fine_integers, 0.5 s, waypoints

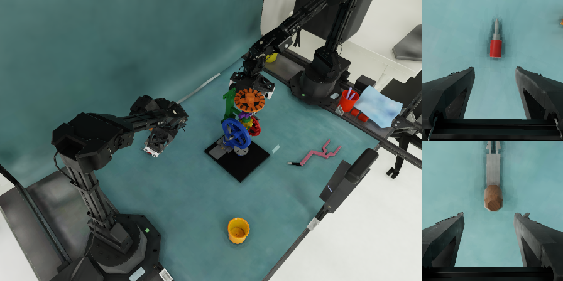R 101 -163 82, 1 2 -100, 93 36 1, 45. L 194 197 70, 43 22 -87, 42 -91 -2, 39. Camera -332 450 824, 43 -42 -80, -69 -72 0
10125,-16257,8232,-17697,-25859,-362,4514,19424,19671,6984,-28569,-6152,-7312,3860

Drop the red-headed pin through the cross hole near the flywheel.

10438,-16232,6888,-17735,-25970,-2,4560,20747,20072,5252,-28325,-6347,-7432,3810
